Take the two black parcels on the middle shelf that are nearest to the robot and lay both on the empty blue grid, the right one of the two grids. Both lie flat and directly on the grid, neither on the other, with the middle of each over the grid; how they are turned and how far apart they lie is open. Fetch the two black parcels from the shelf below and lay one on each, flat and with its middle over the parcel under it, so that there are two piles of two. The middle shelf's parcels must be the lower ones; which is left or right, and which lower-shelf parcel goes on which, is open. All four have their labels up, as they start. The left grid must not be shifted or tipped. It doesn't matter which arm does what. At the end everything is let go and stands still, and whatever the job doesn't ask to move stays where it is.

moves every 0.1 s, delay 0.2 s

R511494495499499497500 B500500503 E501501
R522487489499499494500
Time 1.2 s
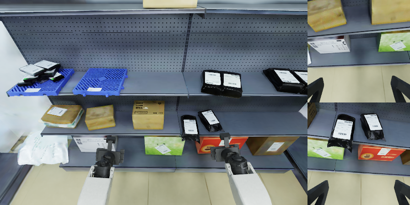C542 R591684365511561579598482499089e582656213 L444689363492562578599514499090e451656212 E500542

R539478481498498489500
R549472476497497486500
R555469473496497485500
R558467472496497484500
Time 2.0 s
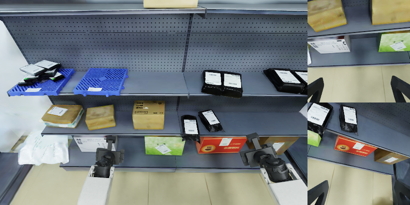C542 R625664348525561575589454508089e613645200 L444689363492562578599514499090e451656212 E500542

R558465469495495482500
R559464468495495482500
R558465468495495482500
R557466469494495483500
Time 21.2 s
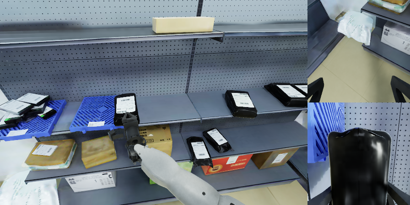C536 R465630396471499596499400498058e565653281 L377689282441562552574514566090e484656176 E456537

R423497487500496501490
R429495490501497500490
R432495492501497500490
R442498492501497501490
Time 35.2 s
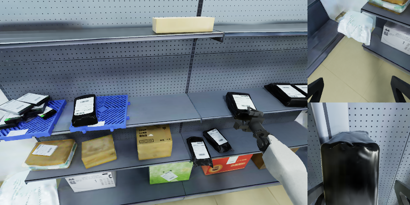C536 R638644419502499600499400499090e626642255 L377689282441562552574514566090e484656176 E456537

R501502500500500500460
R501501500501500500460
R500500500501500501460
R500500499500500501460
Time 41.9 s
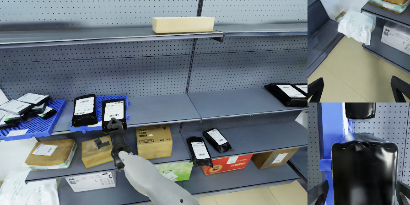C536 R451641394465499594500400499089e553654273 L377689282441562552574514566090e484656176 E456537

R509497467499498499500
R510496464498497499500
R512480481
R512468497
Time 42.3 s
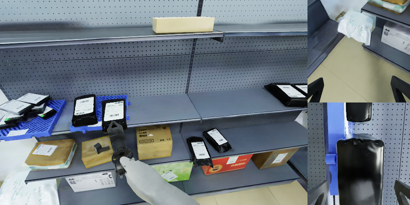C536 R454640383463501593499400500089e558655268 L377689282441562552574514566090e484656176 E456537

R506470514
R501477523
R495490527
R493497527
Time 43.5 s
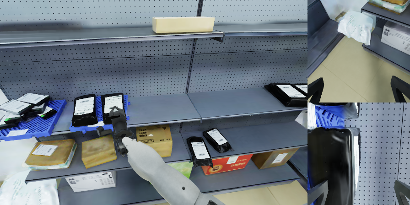C536 R453630403463501593499400500089e553652281 L377689282441562552574514566090e484656176 E456537

hold
R508500486
R517501473
R528505460
R533509453
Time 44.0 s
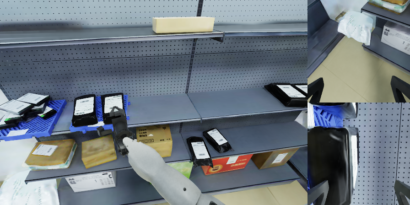C536 R456628398463499593500400499089e557653277 L377689282441562552574514566090e484656176 E456537

R529508459
R522506469
R511502485
R505499495
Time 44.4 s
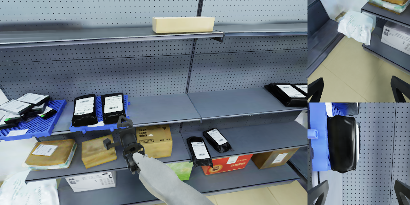C536 R466632383463501593499400500089e568656267 L377689282441562552574514566090e484656176 E456537

R501498500
R500498500
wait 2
R500506500e500507500 L500507500e500507500
R500513500e500514500 L500514500e500514500
R500519500e500520500 L500520500e500520500
R500523500e500522500 L500522500e500522500
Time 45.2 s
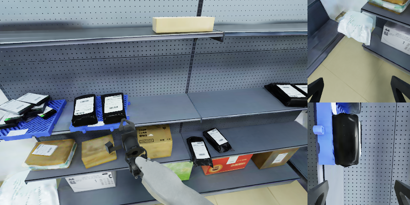C536 R468632381463500593500400500089e570658265 L377691282441562552574514566090e484658176 E456537

R500524500e500523500 L500523500e500523500
R500524500e500523500 L500523500e500523500
R500524500e500523500 L500523500e500523500
R500523499e500523500 L500523500e500523500
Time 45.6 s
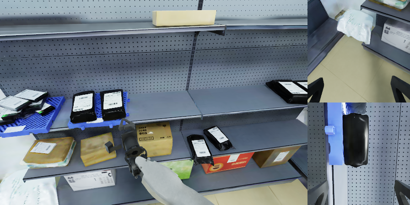C537 R466627380461500592500400500089e571652265 L378685279440562551572514568090e487652174 E456537

R500523500e500523500 L500523500e500523500
R500523500e500522500 L500523500e500522500
R500523500e500522500 L500522500e500522500
R500523500e500523500 L500522500e500523500
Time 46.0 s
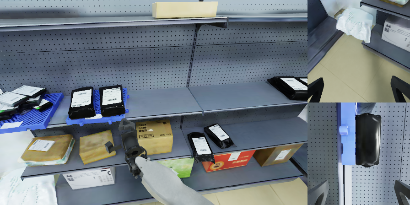C537 R466631380462500592499400500089e570657265 L377690280440562551573514567090e486657175 E456537

R500523500e500523500 L500523500e500523500
R500524500e500523500 L500523500e500523500
R500523500e500523500 L500523500e500523500
R500523500e500523500 L500523500e500523500
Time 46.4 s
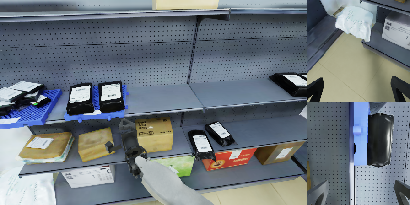C536 R466634380461500592499400500089e571659266 L377692279440562551572514568090e487659175 E456537

R500523500e500523500 L500523500e500523500
R500523500e500522500 L500522500e500522500
R500523500e500522500 L500522500e500522500
R500523500e500523500 L500523500e500523500
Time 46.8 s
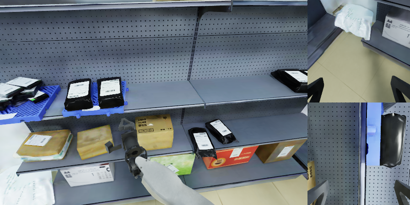C537 R469635376460500592499400500089e575661262 L381694274440562551572514568090e491661171 E456537

R500524500e500523500 L500523500e500523500
R500524500e500523500 L500523500e500523500
R500523500e500523500 L500523500e500523500
R500523500e500523500 L500523500e500523500
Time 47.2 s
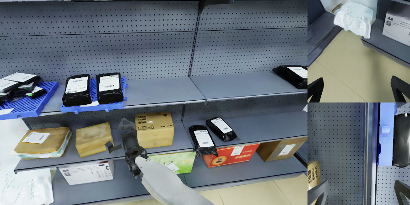C537 R464634384461500592499400500090e569659269 L376692283440562551572514568090e485659178 E456537

R500523500e500523500 L500522500e500523500
R500523500e500522500 L500523500e500522500
R500523500e500522500 L500523500e500522500
R500523500e500523500 L500523500e500523500
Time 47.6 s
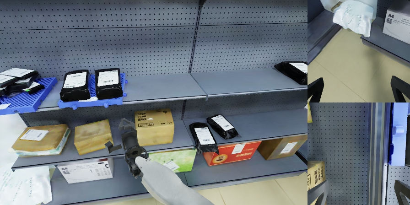C537 R465635379461500592499400500090e570660265 L377693278440562551572514568090e486660174 E456537

R500523500e500523500 L500523500e500523500
R500524500e500523500 L500523500e500523500
R500523500e500523500 L500523500e500523500
R500523500e500523500 L500522500e500523500
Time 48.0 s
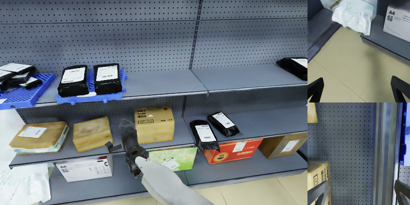C537 R465634379461500592499400500090e569659264 L376692278440562551572514568090e485659174 E456537

R500523500e500523500 L500522500e500523500
R500523500e500522500 L500523500e500522500
R500523500e500522500 L500523500e500522500
R500523500e500523500 L500523500e500523500
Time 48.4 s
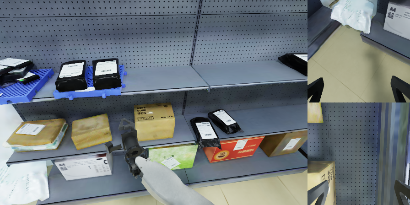C537 R463634381462500592499400500090e568659266 L374692280440562551573514567090e483659175 E456537

R500523500e500523500 L500523500e500523500
R500524500e500523500 L500523500e500523500
R500523500e500523500 L500522500e500523500
R500523500e500523500 L500522500e500523500
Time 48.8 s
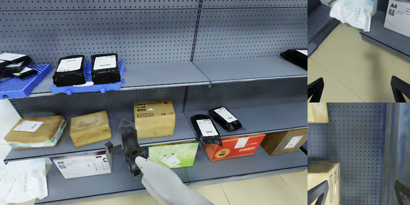C536 R462632379459500591499400500090e569657267 L376690277439562550571514569090e487657174 E456537

R500523500e500523500 L500523500e500523500
R500523500e500522500 L500523500e500522500
R500523500e500522500 L500523500e500522500
R500523500e500523500 L500523500e500523500
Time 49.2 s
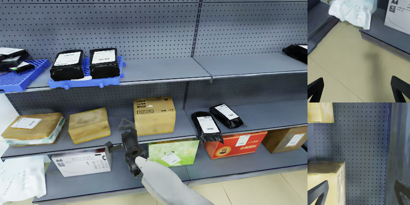C537 R464633382462500592499400500090e568658267 L374691282440562552573514567090e483658177 E456537

R500523500e500523500 L500523500e500523500
R500523500e500523500 L500523500e500523500
R500517500e500517500 L500517500e500517500
R500511500e500511500 L500510500e500511500
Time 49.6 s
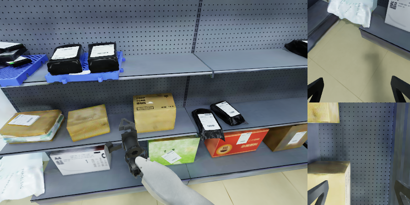C537 R466633378461500592499400500090e571657263 L377691277440562551572514568090e487657173 E456537

R500507500e500507500 L500506500e500506500
R500505500e500506500 L500504500e500506500
R500505500e500507500 L500504500e500507500
R500506499e500507500 L500505500e500507500
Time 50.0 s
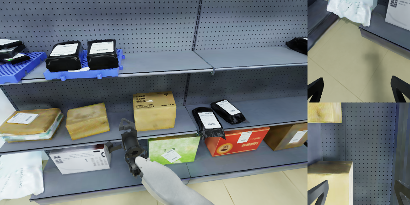C537 R462635382461500592500400500090e566661267 L373693281440562551572514568090e482661177 E456537

R500506499e500507500 L500506500e500507500
R500506500e500505500 L500505500e500505500
R500505500e500505500 L500504500e500505500
R500504500e500506500 L500504500e500506500
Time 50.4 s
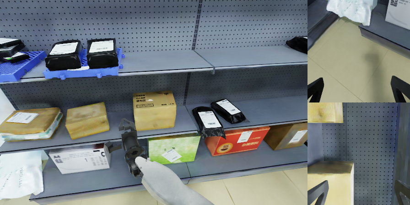C538 R464635379460500592499400500090e570660266 L376693277439562550571514569090e487660174 E456537

R500505500e500507500 L500504500e500507500
R500506500e500507500 L500505500e500507500
R500506500e500506500 L500505500e500506500
R500504500e500506500 L500505500e500506500
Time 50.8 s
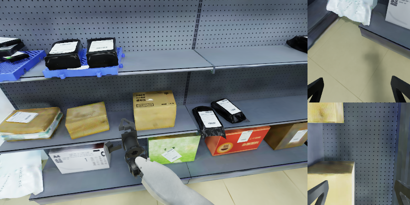C538 R464635379460500592499400500090e570660266 L376694277439562550571514569090e487661174 E456537

R500504500e500507500 L500504500e500507500
R500506500e500507500 L500505500e500507500
R500506500e500506500 L500505500e500506500
R500504500e500506500 L500504500e500506500
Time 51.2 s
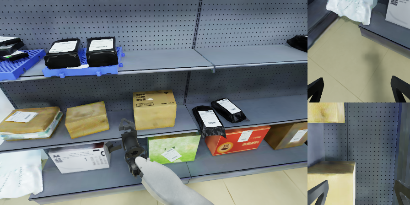C536 R467635379461500592499400500090e572660264 L378694278440562551572514567090e487660174 E456537

R500503500e500506500 L500503501e500506500
R500503500e500504500 L500503501e500504500
R500503500e500502500 L500502500e500502500
Re500502500 Le500502500
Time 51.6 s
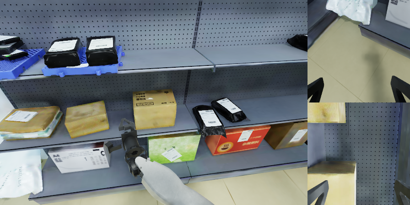C536 R467635379461500592499400500090e572660264 L378693278440562551572514567090e487660174 E456537

Re500501500 Le500501500
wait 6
R514501502499500500500
R527501505497500499500
R547502509496501498500
R558504511496501497500
R565504511495501497500
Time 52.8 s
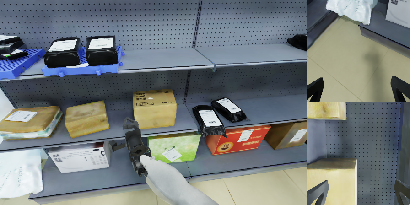C536 R476634381462504592499400504090e579660263 L378693278440562551572514567090e487660174 E456537

R567505510494500497500
R568503510494500497500
R567504510494500496500e554488497
R566505510494500496500e552486497
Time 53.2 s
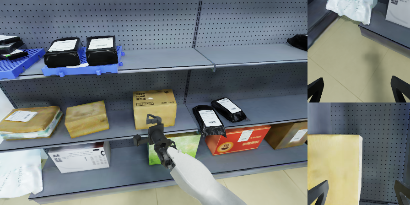C536 R500635386464511593497401511090e594658262 L378693278440562551572514567090e487660174 E456537

R567504510494500496500
R568504510494501496500
R566505509494500497500
R565507509494500497500
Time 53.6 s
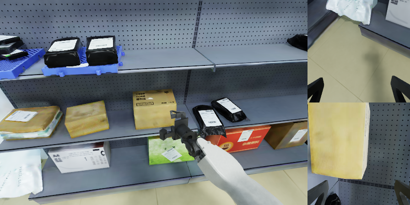C536 R532634392466522592493402520090e615651260 L378693278440562551572514567090e487660174 E456537

R566508510494502496500
R565510512493502496500
R565513513493503497500e530483495
R566516515493504497500e527484496
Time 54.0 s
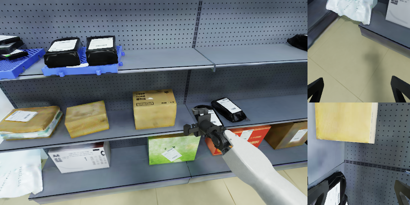C536 R559635396469530590491405529090e628645256 L378693278440562551572514567090e487660174 E456537

R566519515493504497500
R559518514493504497500 L500502500
R552516513494504498500
R538513510496503498500
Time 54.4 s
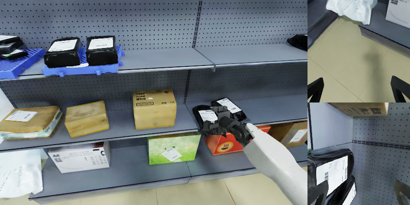C536 R586640403476539589490408538090e636640255 L378693278440562551572514567090e487660174 E456537

R528510507497502499500
R514506503
R504504500
R501502500
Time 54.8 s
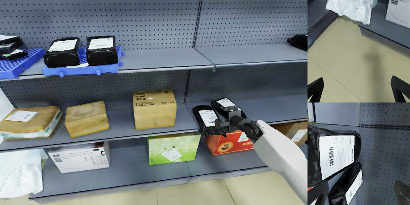C536 R597643406479543588490410542090e639638255 L378693278440562551572514567090e487660174 E456537

R500502500
R500502500
R501502500
R501502500
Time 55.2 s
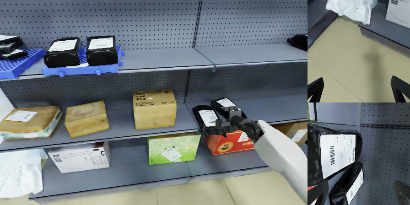C536 R597643406479543588490410542090e638638254 L378693278440562551572514567090e487660174 E456537

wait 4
R499514498505501501500
R499527496510501502500
R498547491513501504500
R498558489515501505500
R500559489516502505500
R499556490516502505500
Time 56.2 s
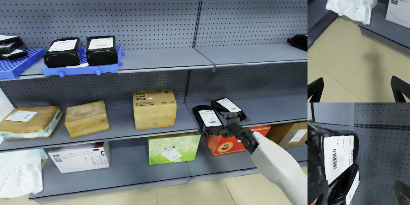C536 R597655404478523595493403522090e632642248 L378693278440562551572514567090e487660174 E456537

R498546499513501504500
R497537508510501504500
R497518522506501502500
R496505530e496506531
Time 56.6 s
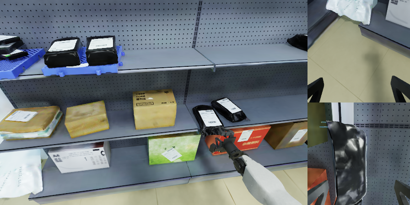C536 R597673402479505598499400505090e622647244 L378693278440562551572514567090e487660174 E456537

R495496534e500503534
R498495535
R499497531
R498499527
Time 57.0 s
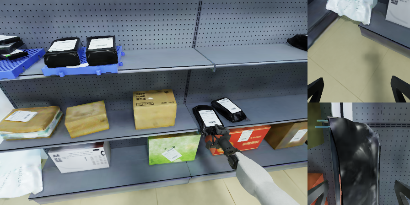C536 R596676413479501598499400501090e620650254 L378693278440562551572514567090e487660174 E456537

R496500515501499500460
R496501506501499500460
R497499502501500501460
R498498501501500501460
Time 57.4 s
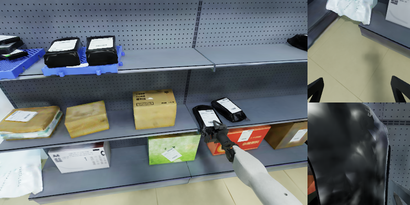C536 R596676421479501598499400501057e618650262 L378693278440562551572514567090e487660174 E456537

R498499500501500500460
R497499500501500500460
R498499500501500500460
R498483500
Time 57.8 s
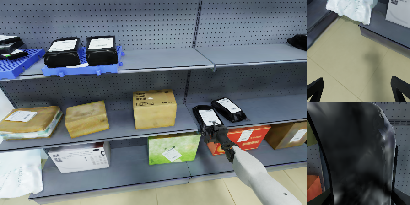C536 R596677421480501598499400501056e618650262 L378693278440562551572514567090e487660174 E456537

R499468499
R501462498
R505465498
R503484498
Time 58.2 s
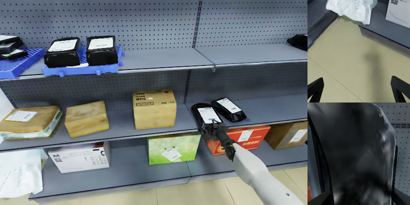C536 R595667421479500598500400500056e620649261 L378693278440562551572514567090e487660174 E456537

R501496499
R501502500e505499500
R502502500
R502501500
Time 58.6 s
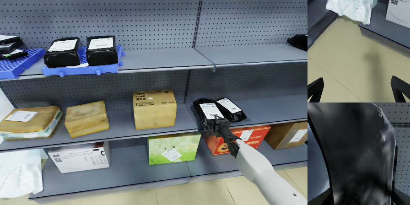C536 R595662420479500598500400500056e622648260 L378693278440562551572514567090e487660174 E456537

R501502500
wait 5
R500499485
R500497471
R499497451
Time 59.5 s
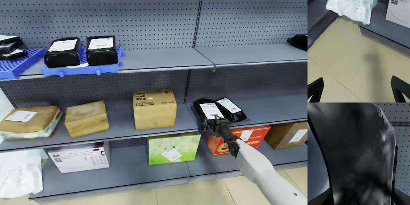C536 R595662420479500598499400500056e623648258 L378693278440562551572514567090e487660174 E456537

R501501438
R501499429
R502497426
R496491427499499500490
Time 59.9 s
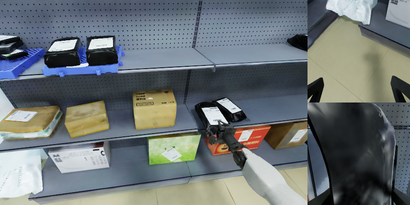C536 R594659401479500598500400500056e626645242 L378693278440562551572514567090e487660174 E456537

R489487429
R473481438500496500490
R460476446500494500490
R449471462500492500490e488493470
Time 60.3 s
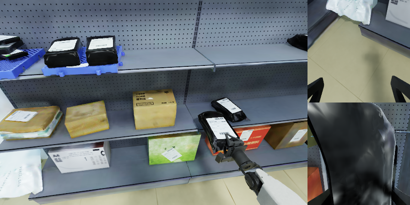C536 R591654374477501597499400500056e627638217 L378693278440562551572514567090e487660174 E456537

R444468474500492500490e486501484
R439466482500491501490
R436465485501491501490
R438463488502491500490
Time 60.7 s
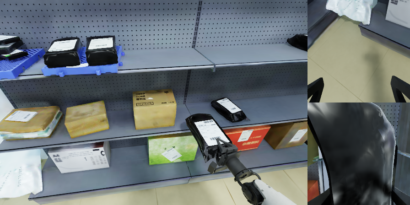C536 R570643360467502594499400501056e624634206 L378693278440562551572514567090e487660174 E456537

R438463488501491500490
R437463487501490501490
R438462488502491501490
R438463489502491501490
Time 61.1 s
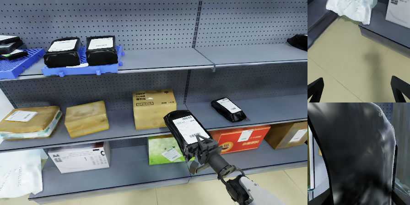C536 R541629353453502588499400502056e621639213 L378693278440562551572514567090e487660174 E456537

R437462488502491501490
R438461488502491501490
R439460489502491501490
R439459489502491501490
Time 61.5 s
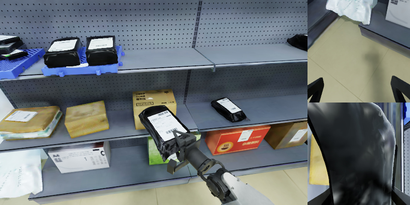C536 R519618349444503582498400502056e615646223 L378693278440562551572514567090e487660174 E456537

R437459489502491501490
R435454488501491502490e447525554
R432449487501491502490e436523558
R431440487502492501490e423520563
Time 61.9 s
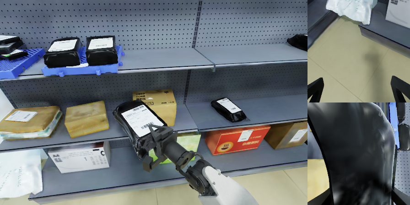C536 R494604344433502575499400502056e601655240 L378693278440562551572514567090e487660174 E456537

R428431487502493501490e409515567
R428419487502495501490e393508571
R426408486501496501490e378500575
R427395486501497501490e364488582
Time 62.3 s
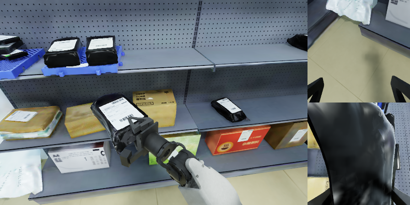C536 R479592342429502571498400501056e585659254 L378693278440562551572514567090e487660174 E456537

R426382485e353475588
R425369484502500501490e342460595
R423357483e334443601
R423351481e334429605
